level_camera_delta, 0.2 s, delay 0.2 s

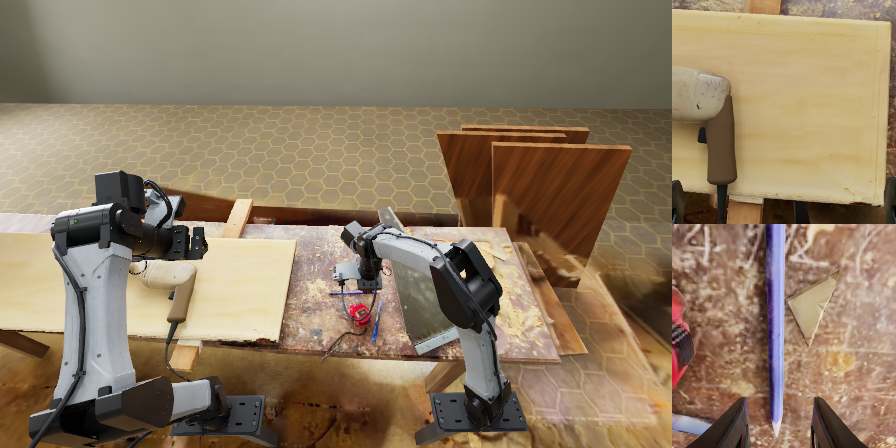R 75 794 437, -3 100 3, -4 -4 100, 32. L -353 509 380, -3 87 50, 100 2 4, 98. Camera 838, -2 75 66, 100 2 0

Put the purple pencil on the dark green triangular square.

R500513499498502499499 L500500500
